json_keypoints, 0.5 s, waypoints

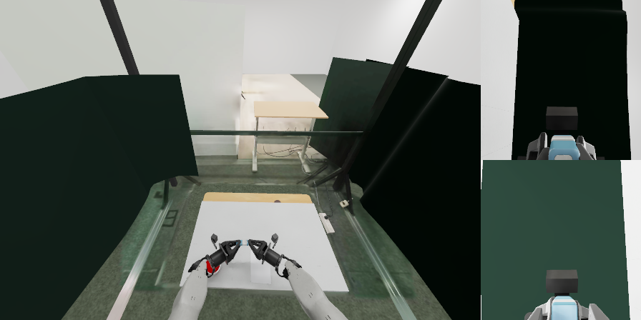R 529 14 141, 57 82 0, 0 0 -100, 25. L 528 72 141, 57 -82 0, 0 0 100, 14. Base. Camera 155 60 951, 79 0 -62, 0 -100 -1
{"right": {"points": [460.1, -84.4, 141.7, 528.9, 13.9, 163.9, 529.0, 13.8, 118.8]}, "left": {"points": [458.8, 170.4, 141.7, 527.8, 72.2, 158.3, 527.8, 72.3, 124.5]}, "base": [0.0, 0.0, 0.000]}

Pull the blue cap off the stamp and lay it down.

{"right": {"points": [461.0, -80.3, 142.1, 530.0, 17.9, 160.5, 530.1, 17.8, 123.5]}, "left": {"points": [458.8, 170.4, 141.5, 527.9, 72.3, 151.4, 527.9, 72.3, 131.4]}, "base": [0.0, 0.0, -0.001]}
